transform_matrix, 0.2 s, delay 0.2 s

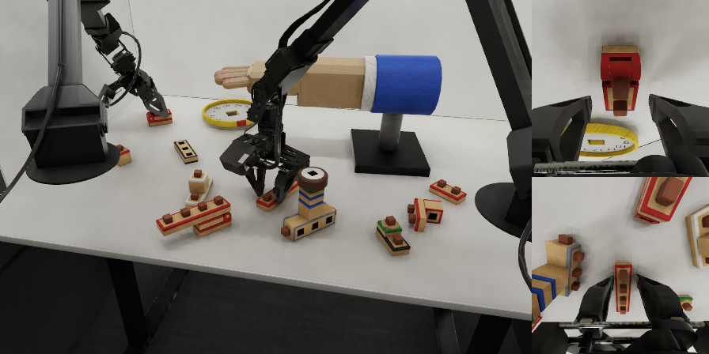R 228 59 26, 1 1 -100, 43 90 1, 41. L 546 424 43, 30 -41 -86, 82 57 1, 55. Camera -451 -73 476, 84 17 -52, 20 -98 0
right matrix: -0.903 0.430 0.009 0.228 0.430 0.903 0.009 0.059 -0.004 0.012 -1.000 0.026; gripper: 0.041
left matrix: -0.491 0.819 0.297 0.546 0.712 0.574 -0.405 0.424 -0.502 0.012 -0.865 0.043; gripper: 0.055

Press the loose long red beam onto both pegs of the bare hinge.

right matrix: -0.901 0.433 0.001 0.227 0.433 0.901 -0.001 0.056 -0.001 0.000 -1.000 0.019
left matrix: -0.490 0.827 0.277 0.544 0.714 0.562 -0.417 0.416 -0.500 -0.006 -0.866 0.029; gripper: 0.056
